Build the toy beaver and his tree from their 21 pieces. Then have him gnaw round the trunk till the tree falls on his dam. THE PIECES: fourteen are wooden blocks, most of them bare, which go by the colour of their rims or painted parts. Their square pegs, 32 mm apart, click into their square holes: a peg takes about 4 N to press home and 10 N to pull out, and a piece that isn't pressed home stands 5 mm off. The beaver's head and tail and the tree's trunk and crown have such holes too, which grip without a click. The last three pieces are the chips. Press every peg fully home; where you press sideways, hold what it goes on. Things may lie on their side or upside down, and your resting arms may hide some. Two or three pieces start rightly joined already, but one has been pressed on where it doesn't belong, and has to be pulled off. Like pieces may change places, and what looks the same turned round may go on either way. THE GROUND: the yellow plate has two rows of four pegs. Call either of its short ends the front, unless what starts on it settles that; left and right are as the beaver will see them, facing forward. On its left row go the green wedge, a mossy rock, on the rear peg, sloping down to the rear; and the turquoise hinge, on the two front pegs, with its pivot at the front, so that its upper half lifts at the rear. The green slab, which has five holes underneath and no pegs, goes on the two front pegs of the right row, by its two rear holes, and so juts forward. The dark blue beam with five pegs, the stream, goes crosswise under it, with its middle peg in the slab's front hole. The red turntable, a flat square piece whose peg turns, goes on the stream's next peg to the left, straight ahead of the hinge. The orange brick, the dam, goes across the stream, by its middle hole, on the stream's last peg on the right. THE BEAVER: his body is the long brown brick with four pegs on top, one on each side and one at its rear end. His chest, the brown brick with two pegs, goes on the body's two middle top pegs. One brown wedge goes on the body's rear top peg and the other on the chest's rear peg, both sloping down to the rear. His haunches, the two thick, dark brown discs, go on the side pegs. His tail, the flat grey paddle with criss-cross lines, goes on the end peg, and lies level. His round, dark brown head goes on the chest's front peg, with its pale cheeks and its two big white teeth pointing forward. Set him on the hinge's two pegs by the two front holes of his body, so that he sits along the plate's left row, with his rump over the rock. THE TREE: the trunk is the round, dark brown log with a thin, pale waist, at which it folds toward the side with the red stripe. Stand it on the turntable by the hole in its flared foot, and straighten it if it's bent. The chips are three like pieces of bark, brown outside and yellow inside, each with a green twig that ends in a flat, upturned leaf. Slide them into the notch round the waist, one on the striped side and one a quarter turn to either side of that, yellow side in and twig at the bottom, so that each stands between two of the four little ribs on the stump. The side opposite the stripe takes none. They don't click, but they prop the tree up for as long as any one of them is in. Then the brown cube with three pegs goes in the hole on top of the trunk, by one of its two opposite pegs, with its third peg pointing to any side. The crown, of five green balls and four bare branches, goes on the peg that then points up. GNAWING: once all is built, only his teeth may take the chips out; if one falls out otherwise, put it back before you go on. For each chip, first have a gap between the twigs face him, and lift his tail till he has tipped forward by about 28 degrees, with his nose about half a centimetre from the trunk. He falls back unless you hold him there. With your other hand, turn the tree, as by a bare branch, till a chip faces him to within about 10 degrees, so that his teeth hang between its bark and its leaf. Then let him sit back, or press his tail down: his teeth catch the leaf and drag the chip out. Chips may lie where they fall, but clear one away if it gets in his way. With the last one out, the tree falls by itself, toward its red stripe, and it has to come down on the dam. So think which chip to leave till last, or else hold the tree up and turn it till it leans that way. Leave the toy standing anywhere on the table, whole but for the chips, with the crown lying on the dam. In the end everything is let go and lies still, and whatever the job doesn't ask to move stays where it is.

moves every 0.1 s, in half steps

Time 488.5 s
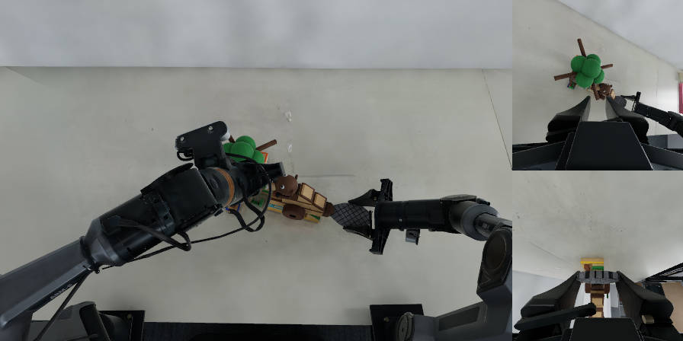C565 R552700313432571519474501404056 L495644313527584547593465508024

L450506511521590547500
L450518511521592547500
L452524512521592547500
L455524514525592544500
